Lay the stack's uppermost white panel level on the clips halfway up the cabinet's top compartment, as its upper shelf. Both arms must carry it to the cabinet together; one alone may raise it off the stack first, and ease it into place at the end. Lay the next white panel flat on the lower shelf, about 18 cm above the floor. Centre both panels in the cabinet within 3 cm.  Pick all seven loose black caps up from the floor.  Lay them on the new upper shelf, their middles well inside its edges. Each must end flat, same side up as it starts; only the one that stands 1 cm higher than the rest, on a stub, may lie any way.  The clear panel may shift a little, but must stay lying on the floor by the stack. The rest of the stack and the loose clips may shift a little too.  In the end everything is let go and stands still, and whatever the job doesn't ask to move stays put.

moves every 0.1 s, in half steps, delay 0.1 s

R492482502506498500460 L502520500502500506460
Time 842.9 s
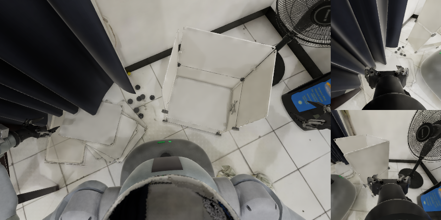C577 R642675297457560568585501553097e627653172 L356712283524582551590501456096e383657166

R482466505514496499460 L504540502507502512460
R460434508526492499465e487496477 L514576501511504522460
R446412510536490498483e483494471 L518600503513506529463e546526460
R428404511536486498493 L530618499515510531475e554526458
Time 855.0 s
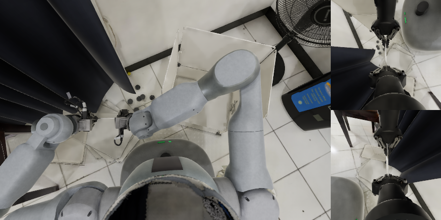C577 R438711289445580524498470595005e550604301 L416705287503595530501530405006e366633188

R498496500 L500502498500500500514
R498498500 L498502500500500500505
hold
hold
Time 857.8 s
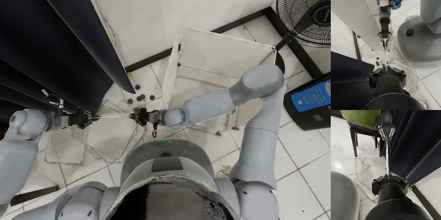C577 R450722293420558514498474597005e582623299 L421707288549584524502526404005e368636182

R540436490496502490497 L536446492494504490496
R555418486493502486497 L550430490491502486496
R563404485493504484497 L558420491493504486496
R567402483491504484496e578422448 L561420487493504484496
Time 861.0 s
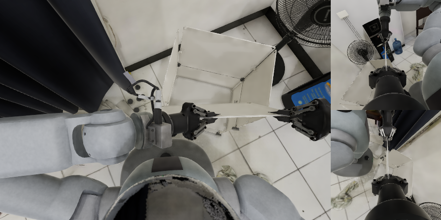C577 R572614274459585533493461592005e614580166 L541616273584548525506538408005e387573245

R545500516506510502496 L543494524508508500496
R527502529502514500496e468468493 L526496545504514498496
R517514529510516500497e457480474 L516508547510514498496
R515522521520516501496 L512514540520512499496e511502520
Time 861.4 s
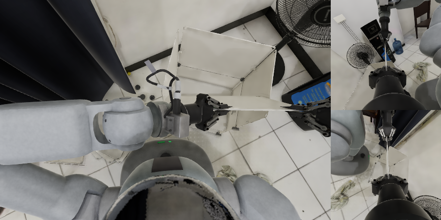C577 R580614279460582541499455589005e610580162 L548616280586546523500545411005e395568251

R511534516526514501497 L509524532524512501496e513498515
R511538518528512501497e473554443 L509528532528510503496
R511544518528510501497e472558447 L509534530528510503496
R511550518526512503497 L509538530528510503496
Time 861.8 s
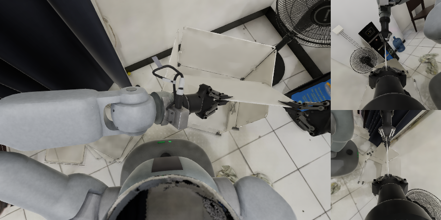C577 R582619284464571560507437578005e605589152 L551620288587541525493562422005e397568255

R507552518524510503497 L507540528524508501496
R507548518522508501497 L505538526522508501496
R505538514516506501497 L503528518516506501496
R504530510510506502497 L503520512510504502496
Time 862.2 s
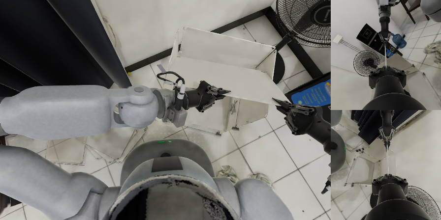C577 R583627289467558574511424564005e602601144 L552627294588537528488576436005e400570260

R504516504504504502527 L504510504
R504508498500502500527 L502504498
R504504498500502500520
R502506498498502500505 L502496498
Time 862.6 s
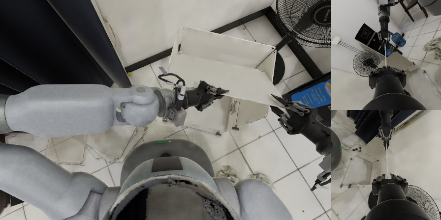C577 R584629290467554577513422561027e601604143 L552630295588538528487577438005e401570261

R502506496 L502494500
R502506496 L502494500
R500506498 L502494500
R500506498 L502494500
R500506496 L502494500
R500506496 L502494500
R500506498 L502496500
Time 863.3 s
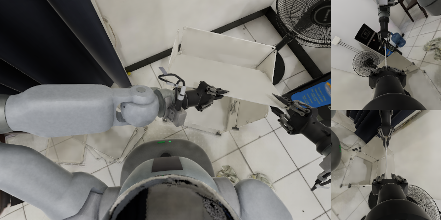C577 R584629290468554577513422561029e601604143 L552630295588538528487577438005e401570261

R500506498
R500506496
R500506496
R500506498
R500506498
R500506496
R500506496
R500506498
R500506498
R505494482
R513484467
R524470457 L500520502506500500496
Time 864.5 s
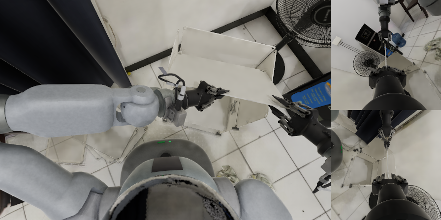C577 R584628288467555577513422561029e599605142 L552629295589537528487578438005e401570262

R526466449 L502540506510500498496
R522472459 L500582502516500497496
R519480471 L498604504524500497496
R509492484 L496624496524502499496
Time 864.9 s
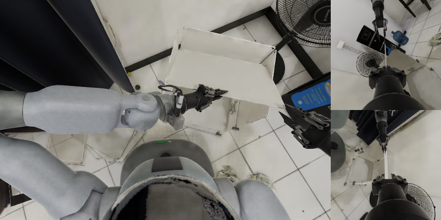C577 R588622280467555577513422561029e593608138 L553638297590530532490585449005e405574268

R504498494 L496624496526502497496e548580584
R500504498 L494626496528500497496e550602586
R500504498 L494626496530500495496
R500504496 L494622498532500495496
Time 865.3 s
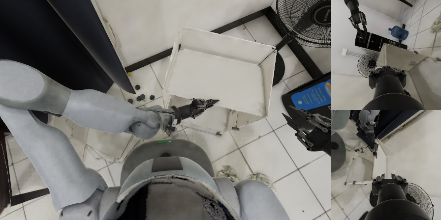C577 R589621279468555577513422561029e592609137 L553661297591517537494595470005e415591284

R500504496 L494622500532500495496
R500504498 L494602502528500495496e531622533
R500504498 L494588504524498497496e515610515
R500504498 L494560506518498497496
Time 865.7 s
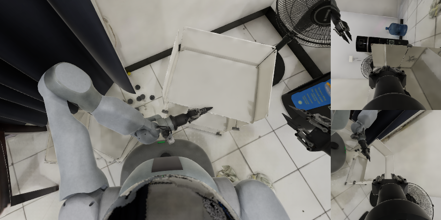C577 R589621279468555577513422561029e592609137 L553682296592504538499600493005e425614294

R500504498 L496544504512500499496
R500504498 L498520504508500500496
R500504498 L498508502e494512498
R500504498 Le490506496
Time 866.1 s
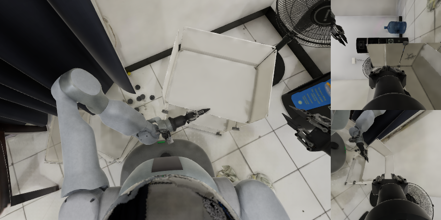C577 R589621279468555577513422561029e592609137 L552690296592500539501600500005e427624295

L498502504
hold
hold
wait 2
L498500502500498500518
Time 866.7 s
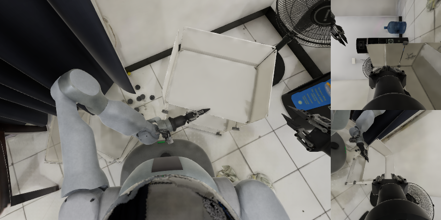C577 R589621278468555577513422561029e592609137 L552690296592500539500600500005e426625295

L498500500500500500518
L500500500500500500514
hold
hold
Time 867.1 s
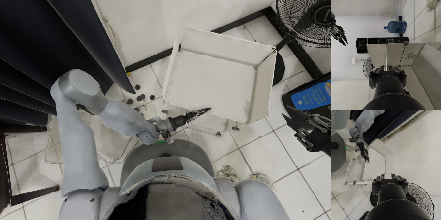C577 R589621278468555577513422561029e592608137 L552689296592499539501600501021e426625295

hold
hold
R486508509494498498521 L480502491
R473516519488494497521 L461502484
R441530535478488495514 L426506467
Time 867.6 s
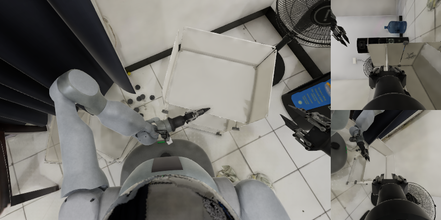C577 R588623279468558575513424564041e594605139 L550689295592499539501600501021e423624294

R420542546472484495500 L404504456
R396552547468480495500 L386526461490498508529e410476460
R384554543468478497500 L378542467483496515529e406466452
R377554534472474501500 L379562481475494521519
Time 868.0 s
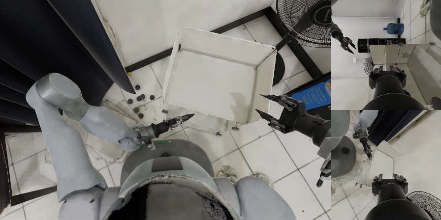C577 R572632288464573558504439579050e606586155 L529692288592503540498600498038e410620288

R375552526476474503500 L387574489471494527505
R373552516478476507500 L390580501471492529500
R370548508480474509500e559472648 L392584505469490529500e454450456
R372546498484474511500e551488644 L392588511467490531500e458452458
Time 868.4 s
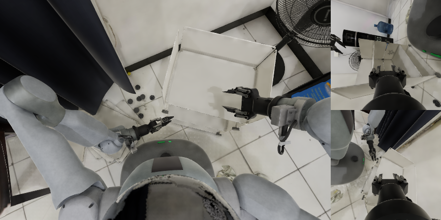C577 R547644293454581537492455589050e618571183 L506708287587529541480595476049e399609281

R368540492489476515500 L395584517469488531500
R369542484491478516500 L393582529473486533500
R371542480493476516500 L393582531475486533500
R373540476493476514500e484486637 L396584537475488533500e502474490
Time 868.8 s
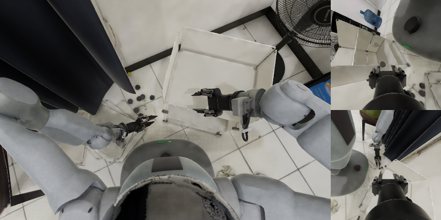C577 R521654292441578522483461591050e622566212 L484726291573557539462580453049e395600275

R375538476493478514500e468486642 L398584541474488535500e504482496
R373536474493480512500 L400582547473490533500
R373536476492480508500 L406582546471492529500
R373532478496482504500 L402586546471492531500
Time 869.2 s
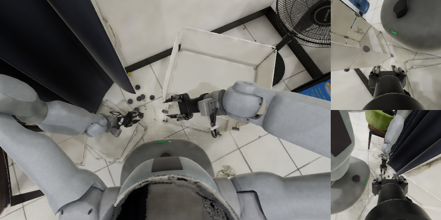C577 R495663287432572508474465590050e613562240 L463744298553580528450557434049e398597276

R373528478498486500500e395490621 L402586546471494531500
R377522474501492488500e376478592 L400584547473494529500e521540527
R381514475505500478500 L394582549475492529500e513552523
R403524480507498482500 L392576547479488529500
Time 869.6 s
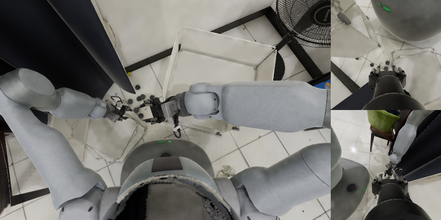C577 R471669284435576504468468589050e592558262 L442762305532594511444528422049e405602283

R425536487506496490500e406510556 L390572549485488529500
R454536494502500494500e452530556 L386568545489486529500
R464522496 L384566543491484528500
R480508499 L390572539491486528500e502582506
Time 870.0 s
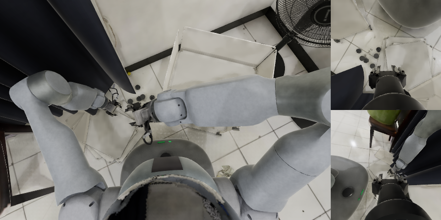C577 R458676281441581506465468588050e574558271 L420777312512599501449507414049e409615288

R492500502 L398580539493488526500e502596500
R494496502e519524521 L427582531497490516500
R494496502e521528525 L447580524499492512500
R492490502 L473566515500496506500
